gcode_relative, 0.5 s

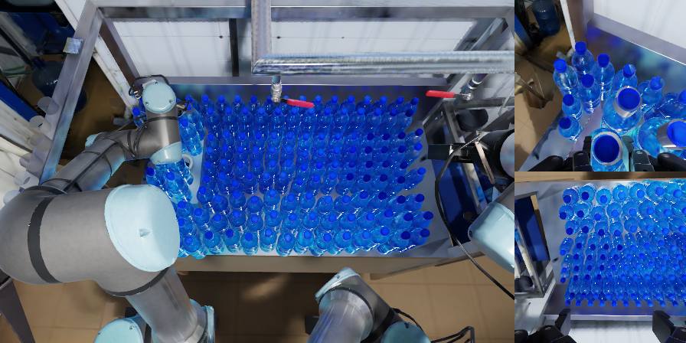R 370 -379 518, 48 -3 -88, 3 100 -2, 88. L 656 318 195, 38 22 -90, 50 -86 0, 34. Camera 82 2 1064, 41 1 -91, 1 -100 -1

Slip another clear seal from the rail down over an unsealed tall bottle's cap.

T2 G91 G1 X0.0 Y0.2 Z-0.8 A0.0 B0.0 C-0.2 S46.6
